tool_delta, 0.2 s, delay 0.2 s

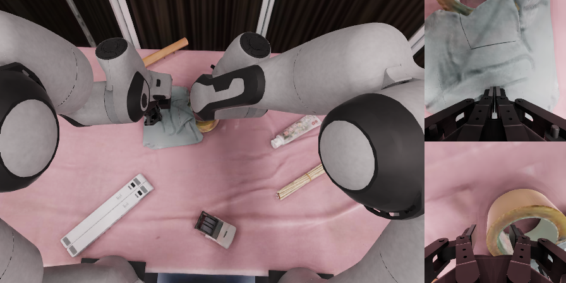R 4 806 450, -28 95 13, -43 -1 -90, 46. L -158 827 401, 14 99 0, -1 0 -100, 1. Camera 853, 1 93 36, 100 -1 0

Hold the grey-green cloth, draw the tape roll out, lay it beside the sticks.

R500500503501500500501 L499500506500500500499
